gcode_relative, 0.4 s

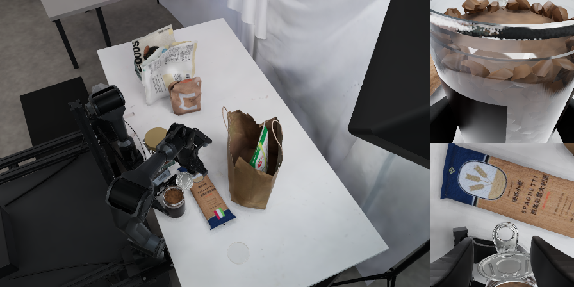R 215 -115 174, 10 8 -99, 39 -92 -4, 44. L 127 -154 39, 37 -84 -40, -91 -41 2, 74. Camera 23 -745 1217, 24 53 -81, 91 -41 0

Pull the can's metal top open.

T1 G91 G1 X-0.1 Y0.3 Z2.2 A0.4 B-0.3 C0.0 S44.0
T2 G91 G1 X-0.4 Y0.7 Z-0.8 A0.0 B0.0 C0.0 S33.0
